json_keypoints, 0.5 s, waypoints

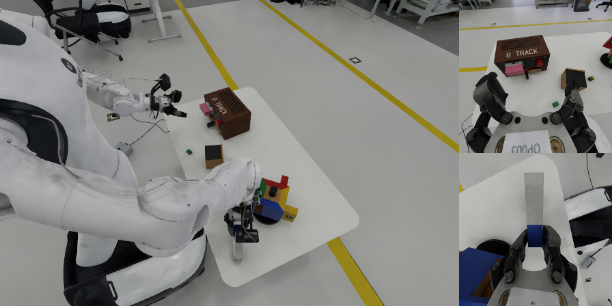R 412 -320 75, -19 -34 -92, -93 36 6, 28. L 399 239 220, 95 -10 -29, -10 -99 0, 120. Camera 281 -559 865, 24 57 -78, 92 -39 0
{"right": {"points": [435.0, -279.5, 185.6, 434.5, -328.6, 73.5, 389.6, -311.4, 76.5]}, "left": {"points": [285.1, 251.1, 255.4, 392.2, 169.7, 220.4, 406.4, 309.2, 220.2]}}

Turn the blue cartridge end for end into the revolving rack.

{"right": {"points": [425.6, -312.8, 233.6, 431.4, -334.1, 114.5, 400.3, -341.4, 118.7]}, "left": {"points": [285.1, 251.0, 255.5, 392.2, 169.7, 220.5, 406.3, 309.2, 220.2]}}
